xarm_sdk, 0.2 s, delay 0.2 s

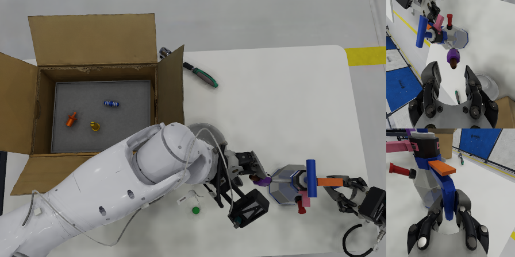R 366 -321 97, 60 79 -10, 80 -60 6, 17. L 383 -111 214, -11 -68 -73, -43 69 -58, 54. Camera 302 16 970, 24 -2 -97, -6 -100 0
right.set_servo_cartesian([366.0, -321.1, 96.9, 148.0, -83.0, 85.0])
right.set_gripper_position(136)
left.set_servo_cartesian([383.0, -111.5, 213.7, -141.4, -21.7, -164.6])
left.set_gripper_position(424)

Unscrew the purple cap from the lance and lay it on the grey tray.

right.set_servo_cartesian([365.9, -321.3, 96.9, 148.1, -82.9, 84.9])
right.set_gripper_position(0)
left.set_servo_cartesian([375.2, -142.3, 175.2, -141.6, -21.9, -165.0])
left.set_gripper_position(93)
